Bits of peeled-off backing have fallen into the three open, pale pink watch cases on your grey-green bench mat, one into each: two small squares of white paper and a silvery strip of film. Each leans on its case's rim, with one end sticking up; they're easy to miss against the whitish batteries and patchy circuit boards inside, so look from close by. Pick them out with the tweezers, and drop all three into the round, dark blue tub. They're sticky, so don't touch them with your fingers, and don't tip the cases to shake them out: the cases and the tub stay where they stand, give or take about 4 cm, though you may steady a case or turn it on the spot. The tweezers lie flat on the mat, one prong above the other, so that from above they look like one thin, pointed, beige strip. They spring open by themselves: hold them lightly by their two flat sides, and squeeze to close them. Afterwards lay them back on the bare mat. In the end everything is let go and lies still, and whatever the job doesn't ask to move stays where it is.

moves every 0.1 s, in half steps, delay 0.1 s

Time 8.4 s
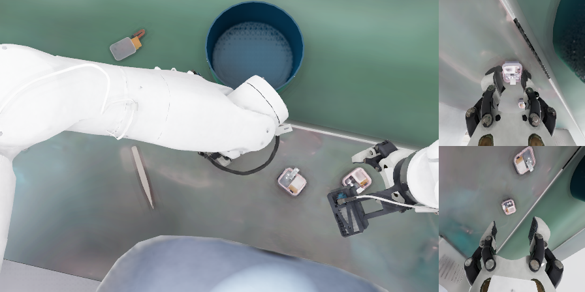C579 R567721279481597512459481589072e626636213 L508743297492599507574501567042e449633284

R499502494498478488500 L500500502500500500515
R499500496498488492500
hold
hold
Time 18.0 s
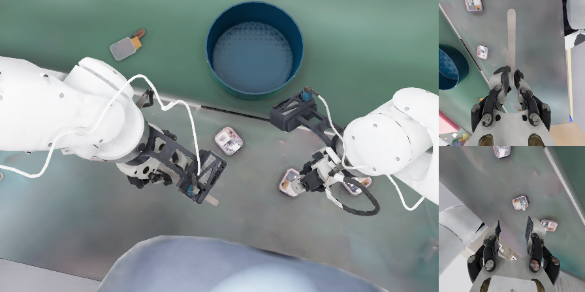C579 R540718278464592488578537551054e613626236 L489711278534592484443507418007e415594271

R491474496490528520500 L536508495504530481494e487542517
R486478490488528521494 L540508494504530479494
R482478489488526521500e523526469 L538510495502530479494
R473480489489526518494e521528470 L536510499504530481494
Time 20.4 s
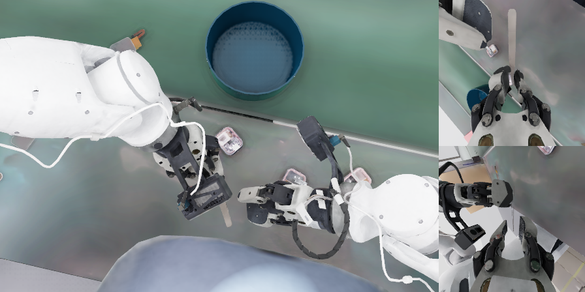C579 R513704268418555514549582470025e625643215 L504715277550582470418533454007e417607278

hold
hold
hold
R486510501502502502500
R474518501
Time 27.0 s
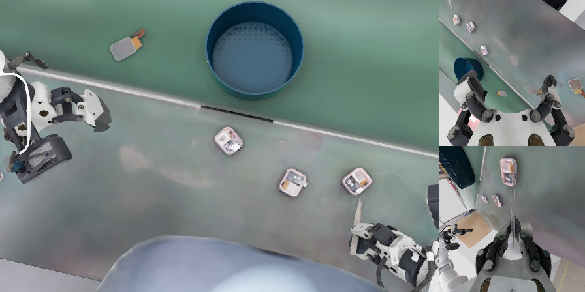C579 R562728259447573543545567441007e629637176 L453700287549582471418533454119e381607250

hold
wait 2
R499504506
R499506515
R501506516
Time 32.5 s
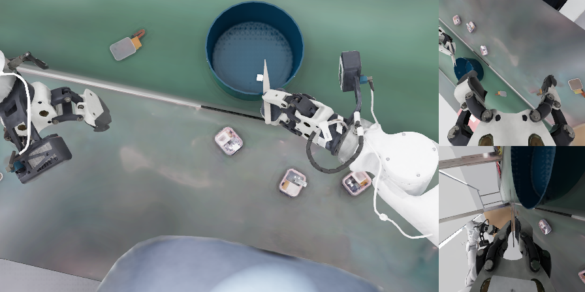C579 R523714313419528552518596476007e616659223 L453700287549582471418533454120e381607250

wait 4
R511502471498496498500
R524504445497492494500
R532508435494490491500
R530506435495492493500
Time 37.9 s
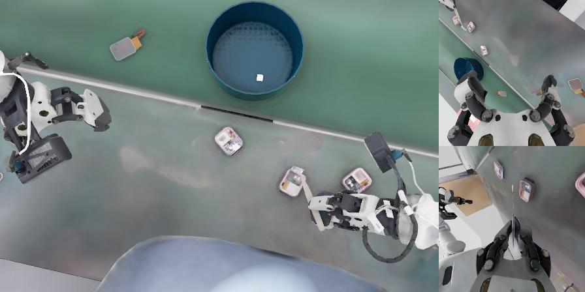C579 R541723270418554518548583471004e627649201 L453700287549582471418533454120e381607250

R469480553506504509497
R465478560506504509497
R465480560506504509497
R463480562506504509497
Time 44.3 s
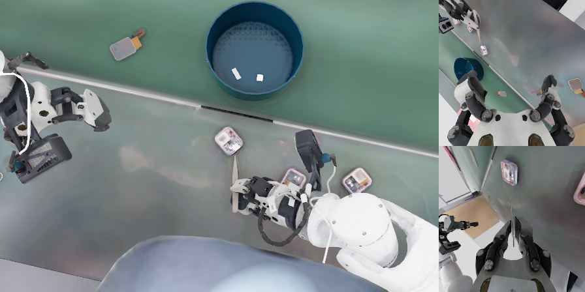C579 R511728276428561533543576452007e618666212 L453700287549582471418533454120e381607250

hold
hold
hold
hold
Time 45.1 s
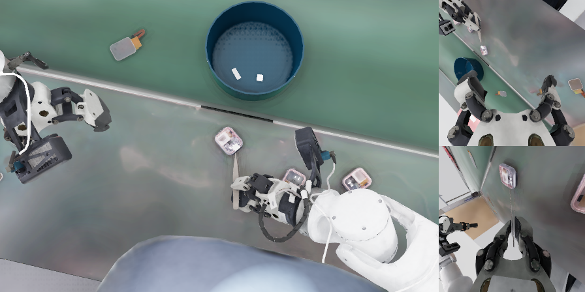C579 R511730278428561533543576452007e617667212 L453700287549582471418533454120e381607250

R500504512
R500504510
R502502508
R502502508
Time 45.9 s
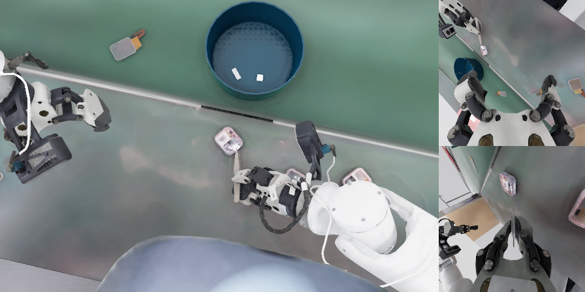C579 R511731281428561533543576452004e617668214 L453700287549582471418533454120e381607250

R500478500
R502462500
R506444523507500507500
R510438543512500512497
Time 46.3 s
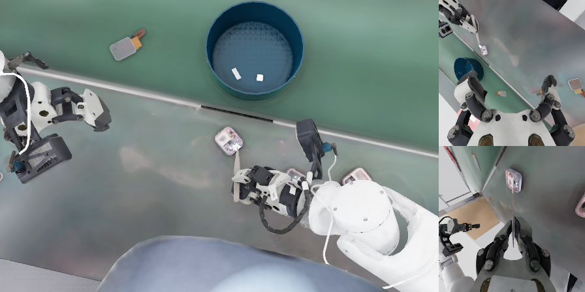C579 R511726281428560533542577453004e617666214 L453700287549582471418533454120e381607250

R516450560515500513497
R519462566515502513497
R516474554512502508497e494510501
R513484557514500510497e489516504
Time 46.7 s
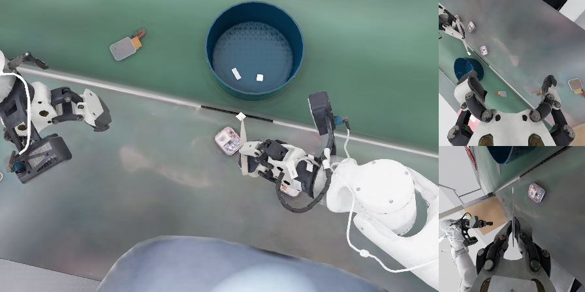C579 R514715293422549539535586462004e618665215 L453700287549582471418533454120e381607250

R512492561515500515497
R517498558515502513497
R510502533507502507497
R507504527505502505497
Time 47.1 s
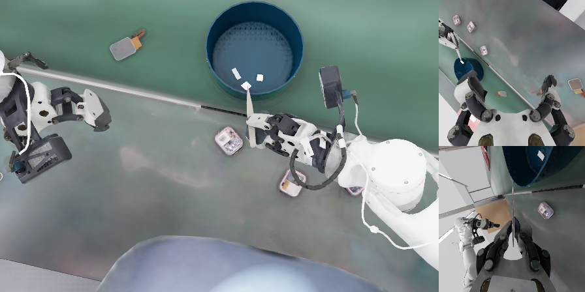C579 R517714303419538544527592470004e615668217 L453700287549582471418533454120e381607250

R506500529507500507497
R508502529507500505497
R506502523505500505497
R504500520505500505497
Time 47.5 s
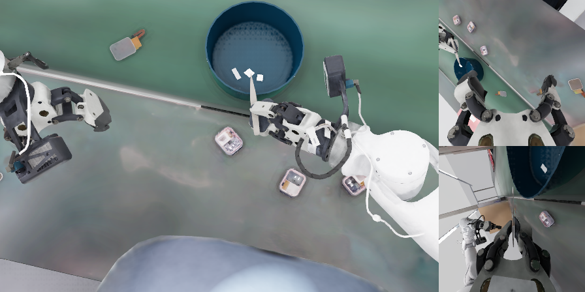C579 R518714308417532545522594474004e613669218 L453700287549582471418533454120e381607250

R503500518
R503500514502502502497
R503498514505502503497
R503500514
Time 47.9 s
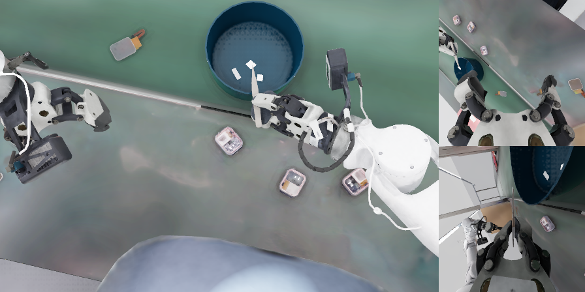C579 R518713312416529547520595477004e612670220 L453700287549582471418533454120e381607250

R502502512502500502497
R502500508
hold
hold
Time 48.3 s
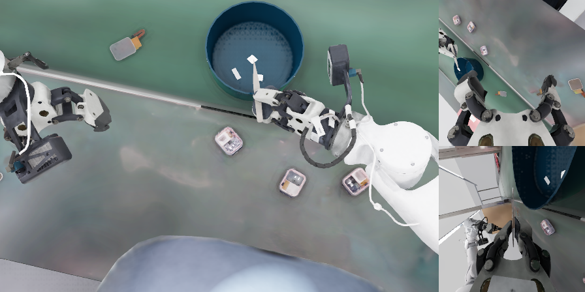C579 R519714313416528547519595477004e611671220 L453700287549582471418533454120e381607250

hold
R500498500500500502514
R500500500500500500505
hold
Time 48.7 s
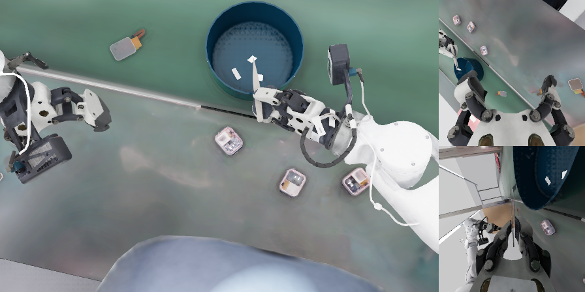C579 R519714313416528547519596478011e611671220 L453700287549582471418533454120e381607250

hold
hold
hold
hold
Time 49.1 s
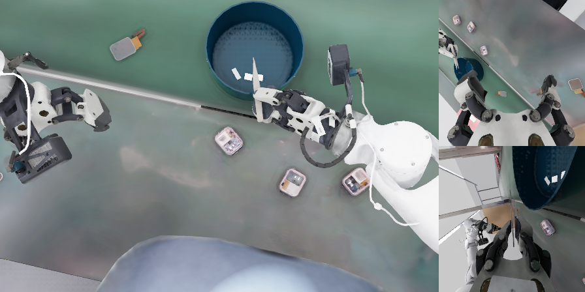C579 R519714313416528547519596478007e612671220 L453700287549582471418533454120e381607250

hold
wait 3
R495506472508490490494
R489512445514480479494
R489514433516476477500
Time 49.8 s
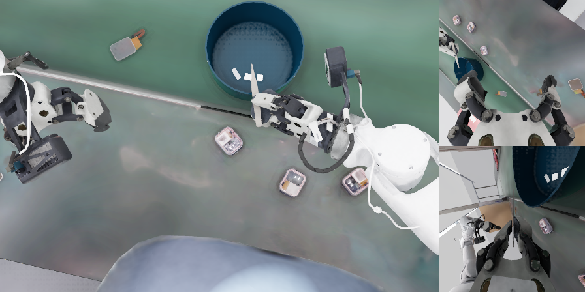C579 R517715308415532543528595484004e613669219 L453700287549582471418533454120e381607250

R490514435516476477500
R490514435516478475500
R489512433516478475497
R490512435516478477498
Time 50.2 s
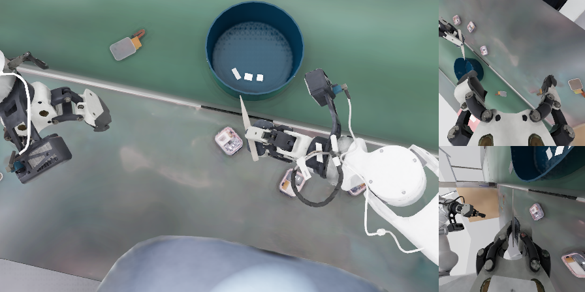C579 R515718296416542534544590499004e616666217 L453700287549582471418533454120e381607250

R490514437516478477497e511496482
R491518441516478475497e507498484
R491518441514478477498
R492522447514476477497
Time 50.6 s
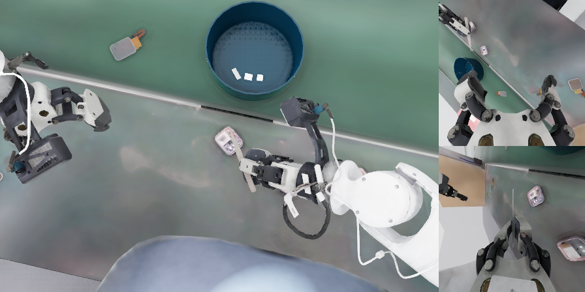C579 R513722282420555525560578520004e618664215 L453700287549582471418533454120e381607250

R493524451516476475497
R494526456516478475498
R491526455514476477498
R492532459514476477498
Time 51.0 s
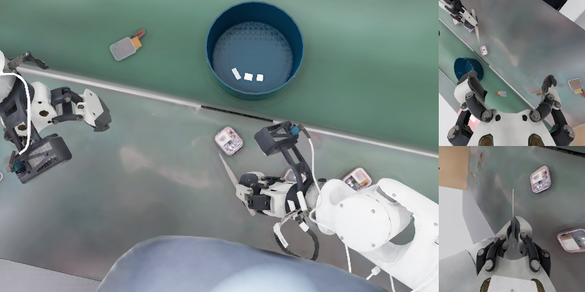C579 R512728272428566519568562539004e618663216 L453700287549582471418533454120e381607250

R491532463514480479498
R493520475510486486498
R494516479508486486497
R499518484511486482497
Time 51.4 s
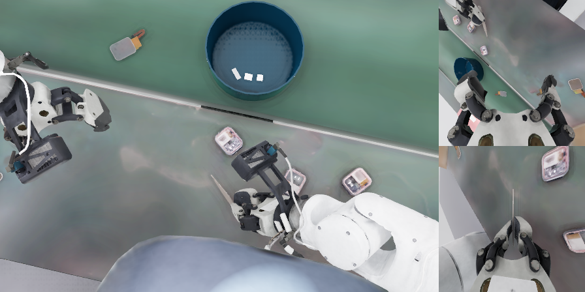C579 R511733267435574517570549553004e617664218 L453700287549582471418533454120e381607250

R497518482509486484498
R496508489505492493498e494508501
R497508494e497510494
R499512496
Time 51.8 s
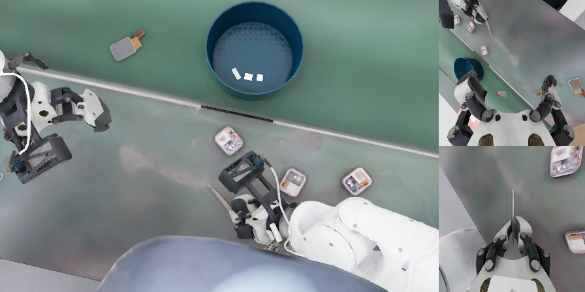C579 R510736264439578517569542559004e616664220 L453700287549582471418533454120e381607250

R502514498
R501514496
R499514496
R499514496
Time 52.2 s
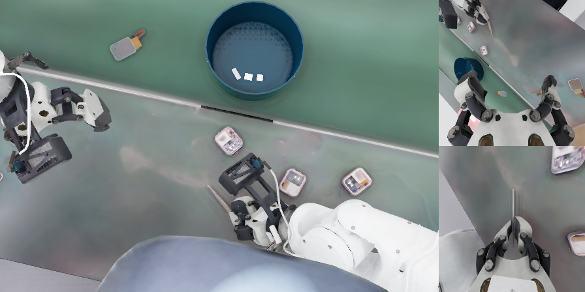C579 R510738264439577517569542559004e615665219 L453700287549582471418533454120e381607250

R499508496
R500504498
hold
hold
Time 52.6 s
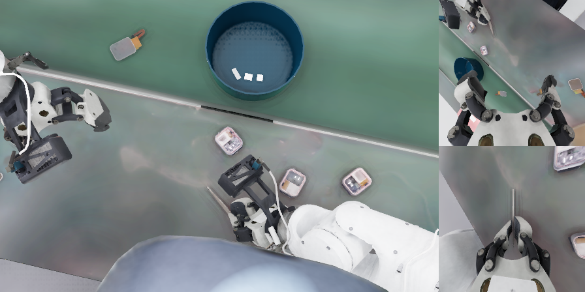C579 R510739264439577517569542559004e615666219 L453700287549582471418533454120e381607250

hold
R502502500500498498516
R502502500500498498516
R500500500500500500511
hold
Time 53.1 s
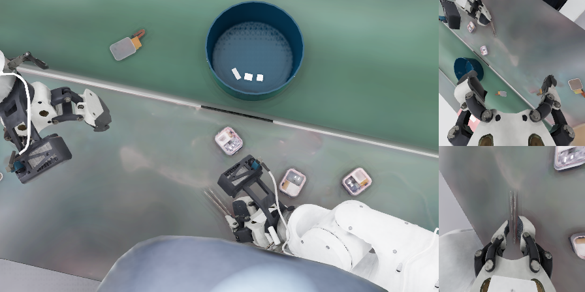C579 R510739264439578517569541559018e615666219 L453700287549582471418533454120e381607250

hold
hold
hold
R508478498500500500506
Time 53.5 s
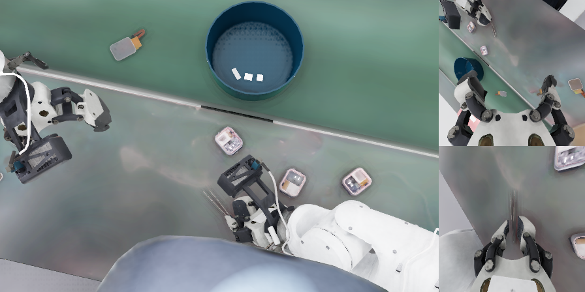C579 R510739264439578517569541559018e616665219 L453700287549582471418533454120e381607250

R514456497500500500506
R527444503502500500527
R538442505502500500524
R552442508500500500540
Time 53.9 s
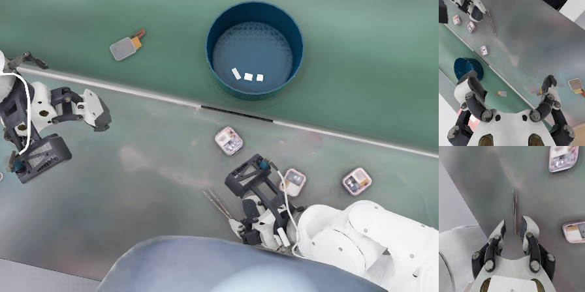C579 R515730263440578516569541559044e620660215 L453700287549582471418533454120e381607250

R561440511500500502539
R566440516502502500540
R568440515502502500540
R539464511504502499534
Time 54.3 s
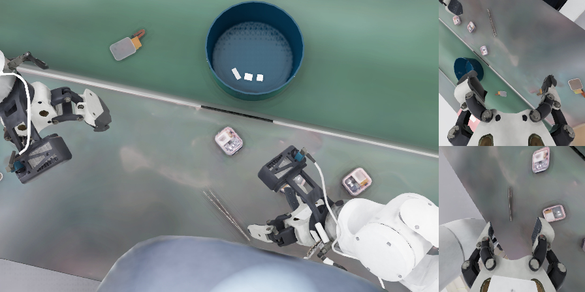C579 R527719264439578515569542559101e625653208 L453700287549582471418533454120e381607250

R514488508504502499519
R498496500500498500506
hold
Re499508496
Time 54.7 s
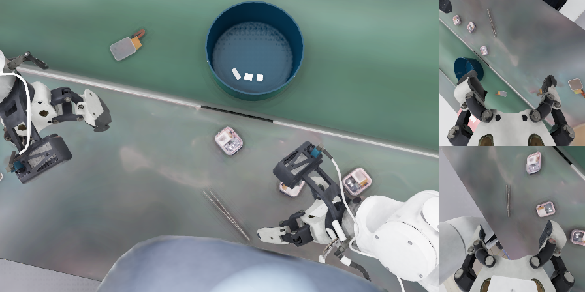C579 R529717265440578516569541559120e626650205 L453700287549582471418533454120e381607250

Re499508494
hold
hold
hold
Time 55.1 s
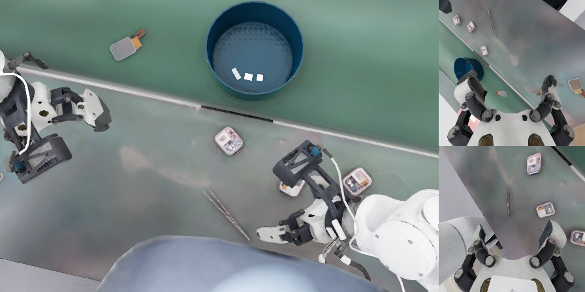C579 R529717265440578516569541559120e626651205 L453700287549582471418533454120e381607250

hold
hold
hold
hold
hold
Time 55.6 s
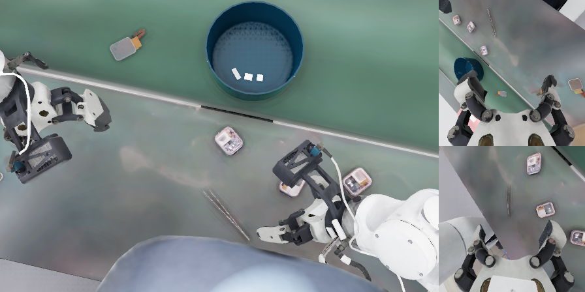C579 R529717265440578516569541559120e626651205 L453700287549582471418533454120e381607250

hold
hold
hold
hold
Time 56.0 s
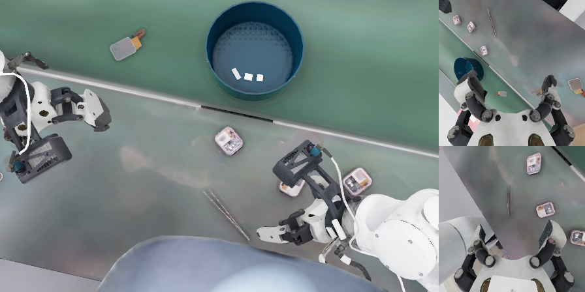C579 R529717265440578516569541559120e626651205 L453700287549582471418533454120e381607250

hold
hold
hold
hold
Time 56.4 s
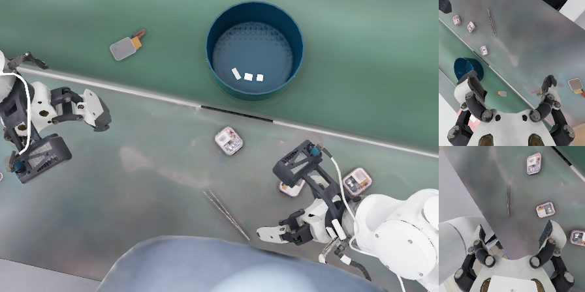C579 R529717265440578516569541559120e626651205 L453700287549582471418533454120e381607250

done
